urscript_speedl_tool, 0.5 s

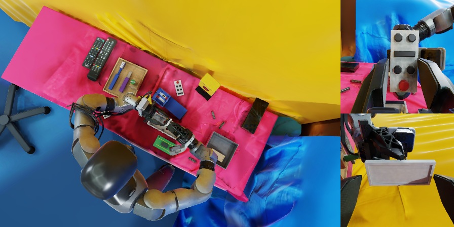R 0 966 93, -74 -22 63, 25 -97 -5, 79. L -23 961 104, 81 -25 -52, -56 -8 -83, 31. Camera 1131, 0 99 14, 100 0 0

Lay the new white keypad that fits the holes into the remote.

speedl(in_tool([0.001, -0.001, 0.000, 0.00, 0.00, 0.00]), a=5) # right
rq_move(158) # right
speedl(in_tool([0.000, 0.000, 0.000, 0.00, 0.00, 0.00]), a=5) # left
rq_move(253) # left
